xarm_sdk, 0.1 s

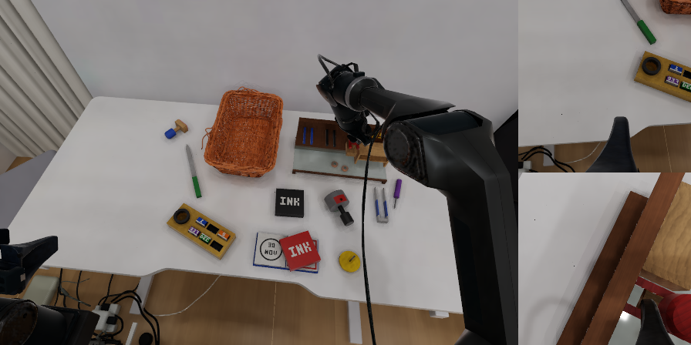R 513 -239 133, 24 -44 -87, -89 -46 -2, 36. L 93 285 331, 69 -8 -72, -7 -100 4, 66. Camera -1 -35 681, 55 6 -83, 10 -99 0
right.set_servo_cartesian([512.7, -239.4, 133.2, -178.9, -29.9, -63.0])
right.set_gripper_position(309)
left.set_servo_cartesian([93.3, 285.0, 331.4, 176.6, -43.8, -1.7])
left.set_gripper_position(562)

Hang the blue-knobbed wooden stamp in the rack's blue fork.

right.set_servo_cartesian([500.4, -219.9, 165.5, -179.7, -30.0, -62.2])
right.set_gripper_position(314)
left.set_servo_cartesian([125.7, 286.6, 315.9, 169.4, -26.8, 14.1])
left.set_gripper_position(410)
